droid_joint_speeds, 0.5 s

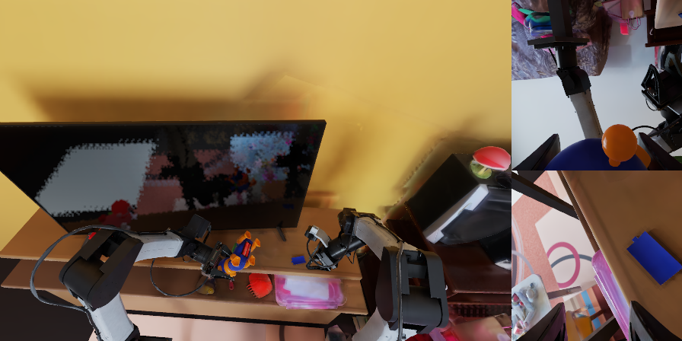R joints -3 101 64 -65 -38 -63, 265 -221 84, -13 62 -77, 80 -39 -45, 42. L joints -24 104 46 -11 76 -106, 215 38 101, -31 -92 -22, 94 -34 9, 51. Camera -57 -34 836, 70 3 -71, 6 -100 2

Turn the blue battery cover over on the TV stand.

[-0.19, 0.37, 0.11, 0.00, -0.14, -0.87, 0.57, 0.00, 0.01, 0.00, 0.00, 0.01, 0.00, 0.86]
